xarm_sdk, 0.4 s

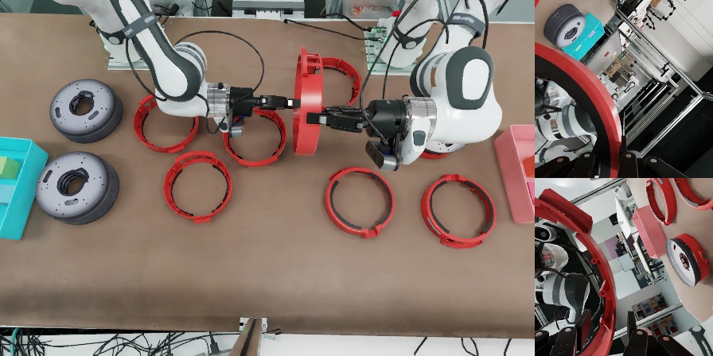R 427 98 331, 2 100 -2, -47 -1 -88, 41. L 556 113 492, -2 -100 0, 68 -1 73, 19. Camera 881 24 1056, -33 0 -95, -1 100 0
right.set_servo_cartesian([426.5, 97.5, 331.0, -91.2, 28.0, -1.5])
right.set_gripper_position(400)
left.set_servo_cartesian([555.5, 112.9, 491.5, 90.1, 42.8, -1.1])
left.set_gripper_position(188)

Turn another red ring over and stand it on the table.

right.set_servo_cartesian([433.8, 106.3, 324.5, -89.9, 28.4, -2.1])
right.set_gripper_position(15)
left.set_servo_cartesian([554.9, 112.5, 490.8, 90.4, 42.7, -1.0])
left.set_gripper_position(2)
